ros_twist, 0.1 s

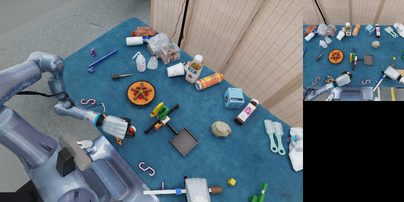R 288 -318 39, -20 18 -96, 67 75 0, 33, tips -8 94 118, -22 123 143, -24 79 88, -41 80 80, -57 82 66. L 285 34 60, 44 -23 -87, 12 -94 31, 28, tips 0 97 121, 19 121 149, 19 78 80, 37 82 73, 54 83 64. Camera 181 -221 850, 32 34 -89, 73 -68 0

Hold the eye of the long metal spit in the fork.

right_twist: {linear: {x: 0.000, y: 0.000, z: 0.000}, angular: {x: 0.00, y: 0.00, z: 0.00}}
right_gripper: {position: 0.030}
right_thumb: {thumb_x: 0.000, thumb_y: 0.000, thumb_z: 0.000}
right_index: {index_x: 0.000, index_y: 0.000, index_z: 0.000}
right_middle: {middle_x: 0.000, middle_y: 0.000, middle_z: 0.000}
right_ring: {ring_x: 0.000, ring_y: 0.000, ring_z: 0.000}
right_little: {little_x: 0.000, little_y: 0.000, little_z: 0.000}
left_twist: {linear: {x: 0.009, y: -0.107, z: -0.012}, angular: {x: 0.28, y: -0.37, z: -0.37}}
left_gripper: {position: 0.000}
left_thumb: {thumb_x: 0.000, thumb_y: 0.000, thumb_z: 0.000}
left_index: {index_x: 0.000, index_y: 0.000, index_z: 0.000}
left_middle: {middle_x: 0.000, middle_y: 0.000, middle_z: 0.000}
left_ring: {ring_x: 0.000, ring_y: 0.000, ring_z: 0.000}
left_little: {little_x: 0.000, little_y: 0.000, little_z: 0.000}
